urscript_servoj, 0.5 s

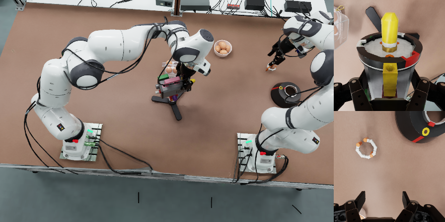R joints -37 8 24 -126 16 124 74, 501 -578 161, -10 31 -95, -99 10 13, 76. L joints -44 31 -25 -83 11 95 -4, 266 -36 234, -12 24 -96, -92 -38 2, 75. Camera -302 10 1276, 36 1 -93, 6 -100 1
servoj([-0.6406, 0.1470, 0.4126, -2.2050, 0.2768, 2.1714, 1.2949]) # right
rq_move(35) # right
servoj([-0.7743, 0.5380, -0.4443, -1.4438, 0.1879, 1.6528, -0.0764]) # left
rq_move(38) # left

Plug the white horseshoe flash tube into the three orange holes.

servoj([-0.6295, 0.2268, 0.3783, -2.1771, 0.0234, 2.3502, 1.0524]) # right
rq_move(36) # right
servoj([-0.7872, 0.5818, -0.4330, -1.4281, 0.2125, 1.6791, -0.0836]) # left
rq_move(156) # left
